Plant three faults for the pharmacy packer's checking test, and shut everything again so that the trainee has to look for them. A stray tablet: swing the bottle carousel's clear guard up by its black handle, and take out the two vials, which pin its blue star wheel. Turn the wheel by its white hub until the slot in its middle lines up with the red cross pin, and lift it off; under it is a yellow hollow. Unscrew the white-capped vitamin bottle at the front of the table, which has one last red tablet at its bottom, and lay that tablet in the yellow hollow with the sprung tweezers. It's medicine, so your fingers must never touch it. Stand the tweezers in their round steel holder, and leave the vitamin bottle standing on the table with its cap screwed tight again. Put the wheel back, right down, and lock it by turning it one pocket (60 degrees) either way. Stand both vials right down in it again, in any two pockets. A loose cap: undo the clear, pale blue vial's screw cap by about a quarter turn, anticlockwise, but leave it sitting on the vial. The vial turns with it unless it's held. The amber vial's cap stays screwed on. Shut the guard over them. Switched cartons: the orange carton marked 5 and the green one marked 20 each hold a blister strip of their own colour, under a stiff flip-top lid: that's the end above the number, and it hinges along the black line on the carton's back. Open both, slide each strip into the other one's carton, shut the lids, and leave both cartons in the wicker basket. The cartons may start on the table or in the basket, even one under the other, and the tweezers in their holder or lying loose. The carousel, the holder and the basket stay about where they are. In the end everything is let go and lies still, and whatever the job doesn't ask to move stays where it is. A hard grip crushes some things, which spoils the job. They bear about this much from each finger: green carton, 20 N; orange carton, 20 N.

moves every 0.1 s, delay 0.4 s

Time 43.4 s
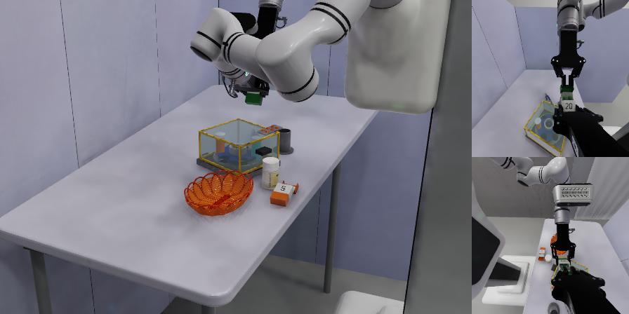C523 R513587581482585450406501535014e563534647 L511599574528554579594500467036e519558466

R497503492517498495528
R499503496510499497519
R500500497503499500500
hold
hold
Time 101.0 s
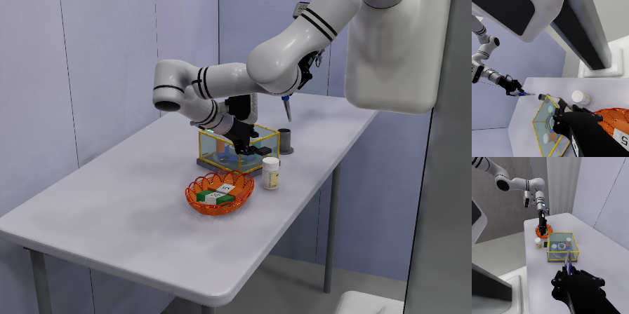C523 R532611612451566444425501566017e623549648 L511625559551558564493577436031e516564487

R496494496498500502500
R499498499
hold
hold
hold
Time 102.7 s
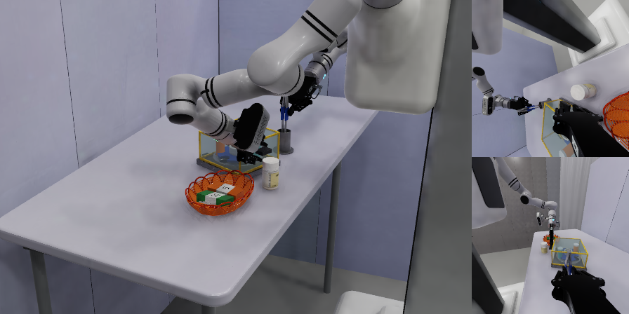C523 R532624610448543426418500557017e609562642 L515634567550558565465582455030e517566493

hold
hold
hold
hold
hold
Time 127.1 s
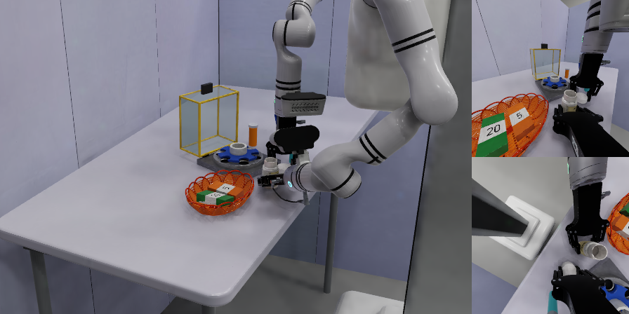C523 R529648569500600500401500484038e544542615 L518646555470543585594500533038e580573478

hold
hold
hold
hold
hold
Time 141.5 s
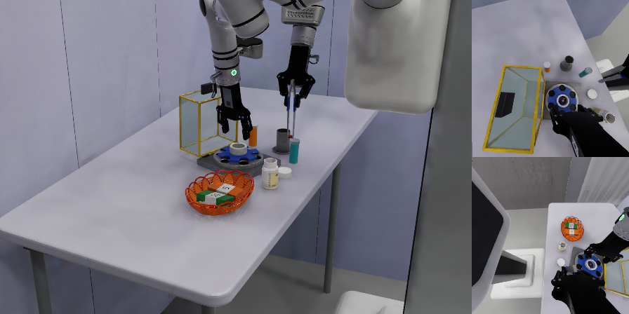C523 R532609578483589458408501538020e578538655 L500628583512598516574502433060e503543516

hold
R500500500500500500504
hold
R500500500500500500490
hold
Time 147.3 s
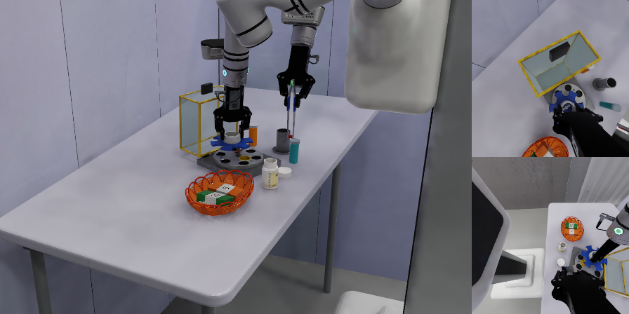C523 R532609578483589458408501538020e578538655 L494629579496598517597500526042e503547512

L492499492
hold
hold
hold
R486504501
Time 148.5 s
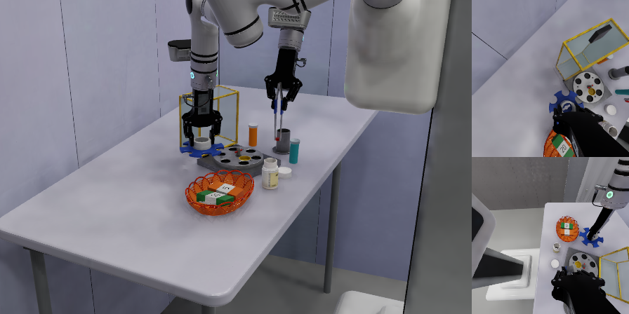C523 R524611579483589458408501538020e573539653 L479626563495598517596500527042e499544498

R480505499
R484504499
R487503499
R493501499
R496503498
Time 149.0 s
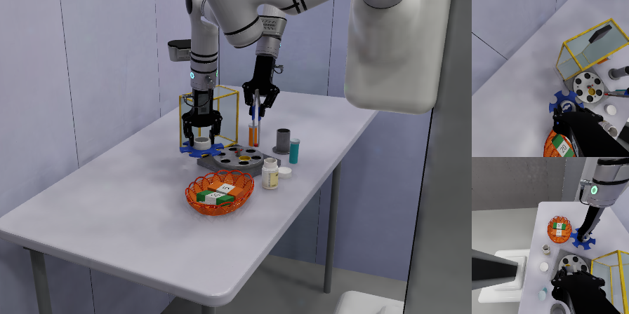C523 R511616581483589458408501538020e567540648 L479626563495598517596500527042e499544498

R496505498
R497507499
R497506500e500507496
R497506500
R497506500
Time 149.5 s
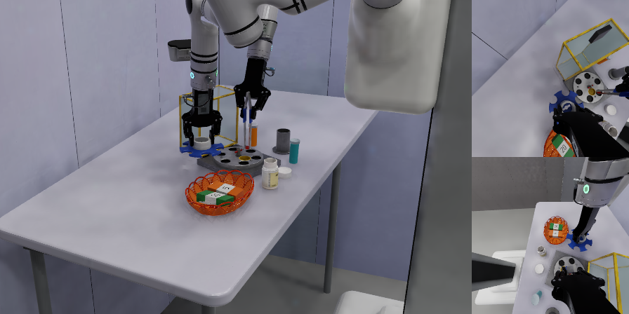C523 R506618581483589458408501538020e564541645 L479626563495598517596500527042e499544498

R498505500
R499503500
hold
hold
hold
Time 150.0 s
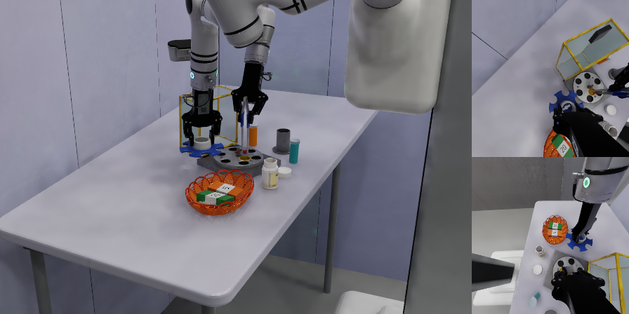C523 R505620581483589458408501538020e563543644 L479626563495598517596500527042e499544498

R501505501
R501508501
R501507501
R500505499
R500506499
R501505500
R500505501
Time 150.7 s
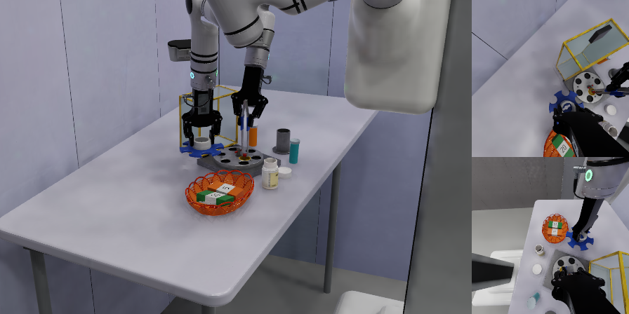C523 R505623581483589458408501538020e564544643 L479626563495598517596500527042e499544498

R500505501
R500505500
R500502500500500500514
hold
R500500500500500500496
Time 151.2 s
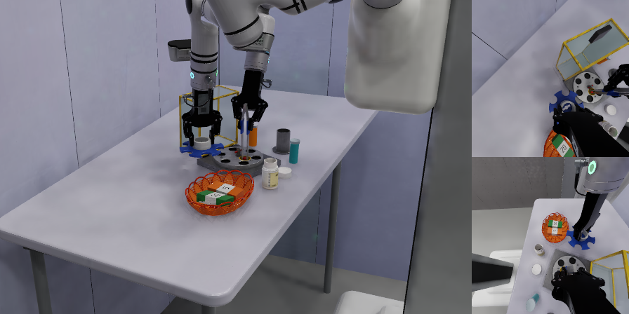C523 R505625581483589458408501538020e564545643 L479626563495598517596500527042e499544498

R500500500500500500489
R500500500500500500492
hold
hold
hold
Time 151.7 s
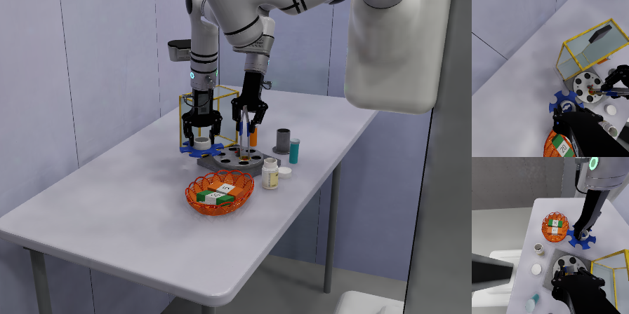C523 R505626581483589458408501538025e564546642 L479626563495598517596500527042e499544498

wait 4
R500495500
R500490500
R505483506500500500493
R510479512500500500493
R525481530500500500494
R537484543
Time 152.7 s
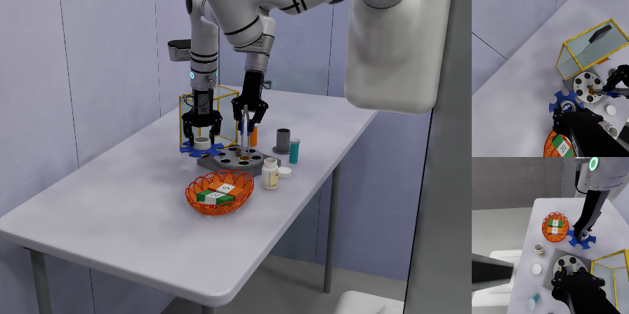C523 R505625581484589458408501538022e565545643 L479626563495598517596500527042e499544498

R545488553
R545486552
R539488545501502499507
R533491538e543491511
R519495521e525498504
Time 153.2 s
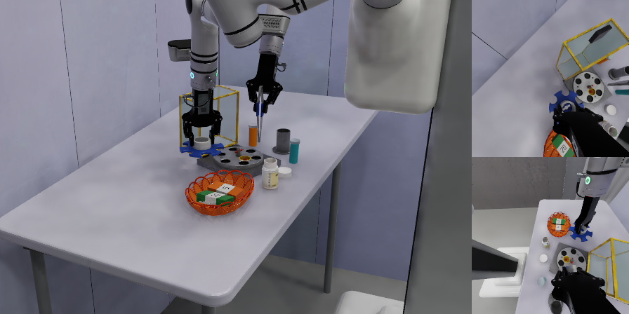C523 R518615594483589457407500537017e578540654 L479626563495598517596500527042e499544498

R508499507
hold
hold
hold
R499506498 L510502511
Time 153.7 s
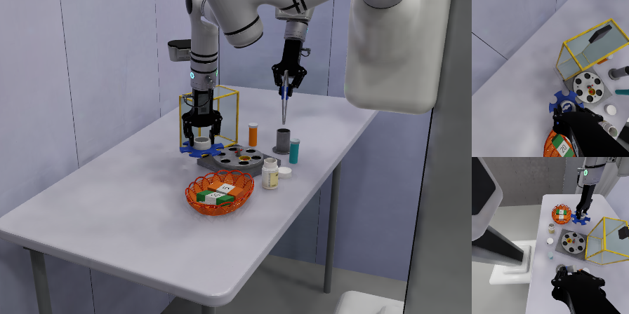C523 R531611609483589458408501538017e595535660 L479626563495598517596500527042e499544499

R499514497 L520504522
R500525498 L535506537
R500530499 L540506543
R501530500 L542506544500503499490
R500528499 L538506540
R500521499 L525511526
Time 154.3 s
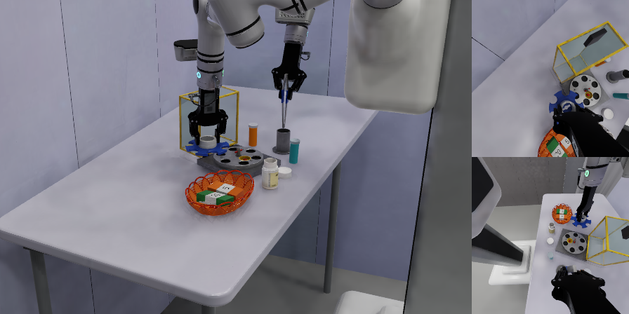C523 R531615608483589458407501538017e595537659 L484627568495598517596500529042e500545503

R500514499 L515516515
R500506499500500500523 L505512503
R501503500500500500523 L503504502
R501501500500500500516
hold
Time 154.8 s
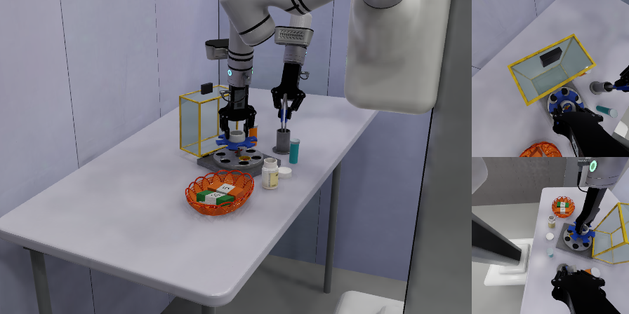C523 R531627608483589458408501538017e596544656 L500631585496598517596499527042e506547518

hold
hold
hold
hold
hold
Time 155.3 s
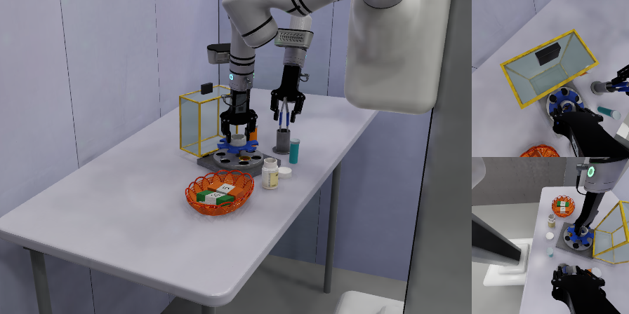C523 R531628608483589458408501538039e596545656 L500633586496598517596500527042e507548519

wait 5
L501502500
L501505500
L501505500
L500505499
L500505500
L501506499
L501504499
L500504499e497495500
L500505500e497495501
L499504500
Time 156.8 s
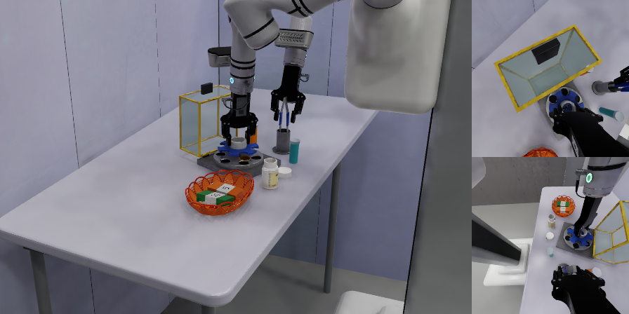C523 R531628608483589458408501538039e596545656 L501635586496598517596500526042e507549519

L499502500
L501503499
L501505500
L500506499
L500504499
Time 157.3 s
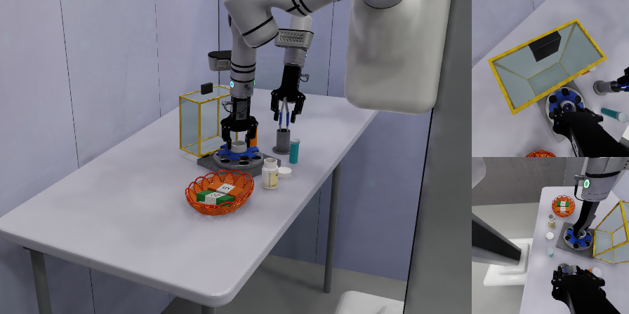C523 R531628608483589458408501538039e596545656 L501638586496598517596500526042e507548519

hold
Le497495500
Le497495500
L500500500
hold
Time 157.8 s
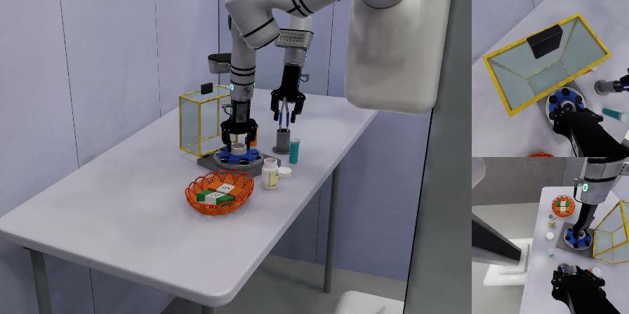C523 R531628608483589458408501538039e596545656 L501639586496598517596500527042e508549520

hold
hold
R502487506 L500500500500512500490
R504474512 L501500500500524500490
R506464518 L500500500500527500490
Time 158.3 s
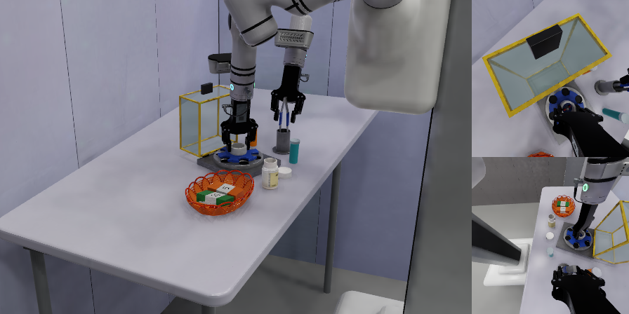C523 R531628608483589458408501538039e596544656 L501639586496598517596500526042e507547520

R509462519501499500500 L500500500500527500490
R513463499507492498500 L500500500500526500490
R517465480513486497500 L500500500500526499490
R510485459515481499500 L500500500500526499490
R503507453516481499500 L501499499500527500490
R498519444514481499500e422521462 L501500499500527500490
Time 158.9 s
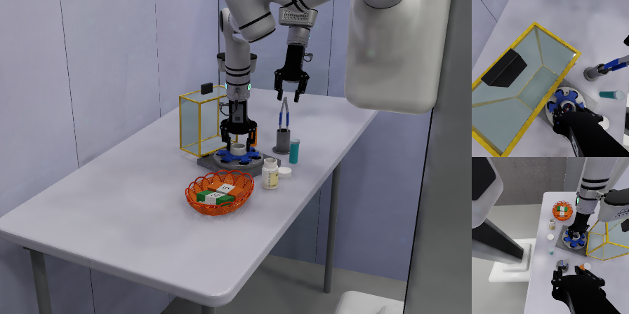C523 R535614613485590459407501537039e596536659 L501639586503598517598500482042e506546521

R495521442513482500500e424524447 L501500500500527500490
R491534450511484500510 L501500500499515500515
R486543460509485501510 L501500500499503500515
R484548466508488501507 L501500500500500500512
R484548464507488501500
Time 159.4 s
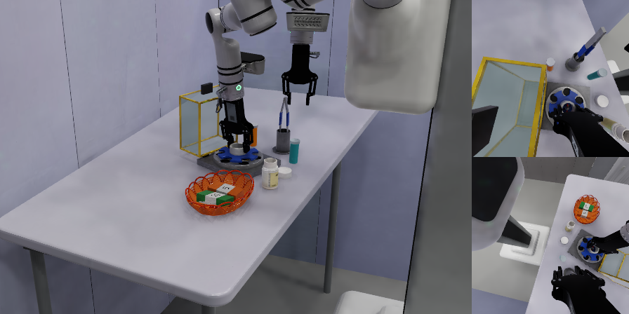C523 R538614592498598481401500511039e570535652 L501639586511598514576500436042e507543525

R487540469506490501500
R490533474505492501500
R494518485503496500500
R498505494
hold
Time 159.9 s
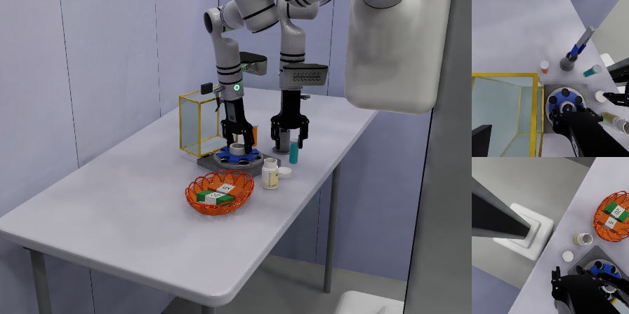C523 R531636574500600496401500489049e551546626 L502639586512598513571500429055e508543527

hold
hold
hold
R499508501 L500487500
R499515502 L500474500
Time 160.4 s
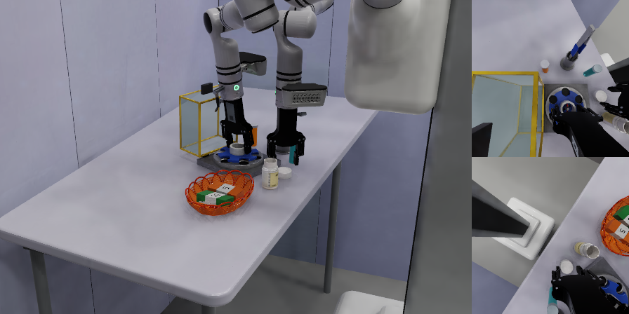C523 R529642568500600500401500484049e549549616 L501639586512598513571500430055e507543525

R500518501 L498472482510491494500
R500516500 L497477464519481489500
R501509499500500500476 L487487440523473485500
R501503500500500500476e496494500 L489489439526471483500
R500501500500500500484e494491501 L502490443526467487500
R500500500500499500488 L515490451526465490500
R500500500500500500488 L533499457524467495500e622527427
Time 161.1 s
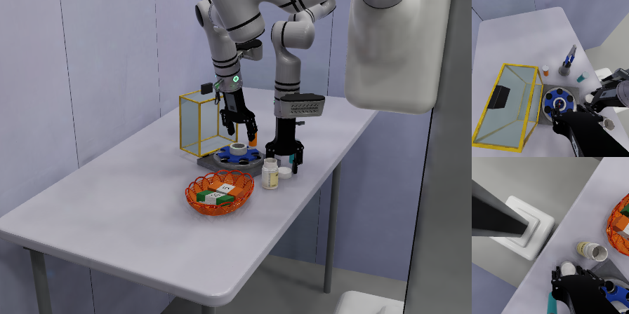C523 R528649569500600500401500484045e550551615 L502628579519592533581504442055e503545501

R500501500500500500488 L540509457520467497500e643519456
L546521463520468498500e647513492
Re496493501 L542531465520467497500e635508526
Re495492501 L530537475517471495500e596511547
L519534486515476496500e555515552
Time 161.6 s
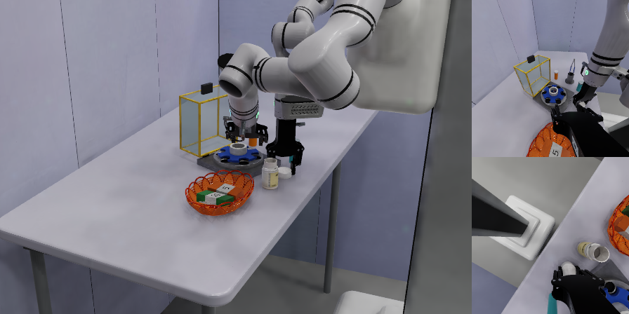C523 R529649569500600500401500483038e548549615 L508623555504565576599506491055e537558454

L507515499509487497500
L500500504504495498500
L497496503
hold
L499499502
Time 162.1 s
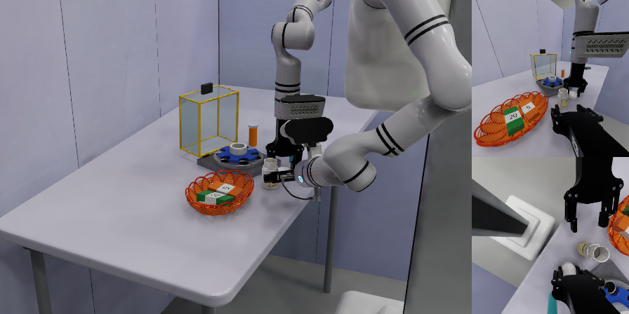C523 R529649569500600500401500483038e547547615 L523639542471544585595501531055e584564462

hold
hold
hold
hold
R500488500 L496507511
R499476499 L492515522
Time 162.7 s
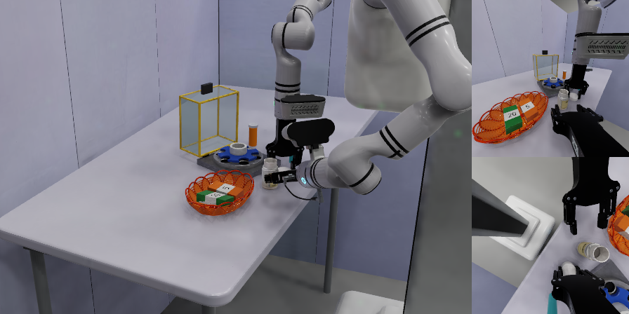C523 R529649569500600500401500483038e547546615 L523638543470543585594500534055e585565465

R494461494 L490515528
R491454490 L490513527
R485458478 L492510522
R480466470 L494508518
R481485469 L496504510501501501465e489504499
R486500472 L498501504501501501465e491501493
R494504484 L499501498500500500476
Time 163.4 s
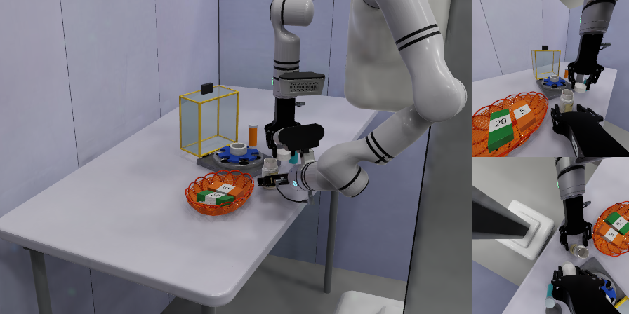C523 R526633565501600500401501484038e543540614 L520645553469543585594499534055e580570470

R500501492 L500501498499500500484
L501501499499500500484
L501501498499501500484
hold
hold
